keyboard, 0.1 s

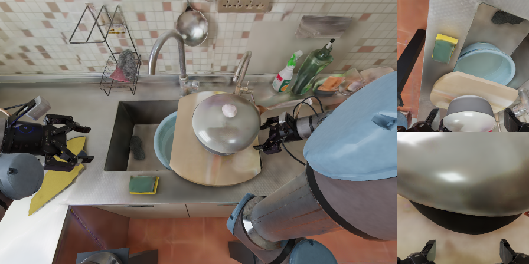R 241 693 354, -65 74 18, 26 0 96, 86. L -289 487 227, 66 71 23, -33 0 94, 88. Camera 748, 1 88 48, 100 -1 0

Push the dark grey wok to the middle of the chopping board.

R> a2 w1 x1
